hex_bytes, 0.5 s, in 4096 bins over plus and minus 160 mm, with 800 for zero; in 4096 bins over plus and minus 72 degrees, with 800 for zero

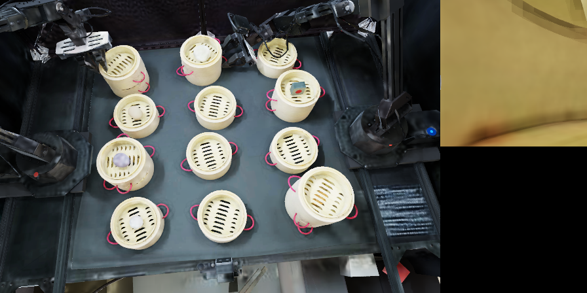R -5 748 619, -84 50 -22, 26 1 -97, 41. L -380 684 534, 12 99 -1, -98 11 -17, 13. Camera 778, -2 93 37, 100 2 0

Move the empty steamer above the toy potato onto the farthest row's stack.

8038047FE800800800FFF81A5885FB800807834FFF
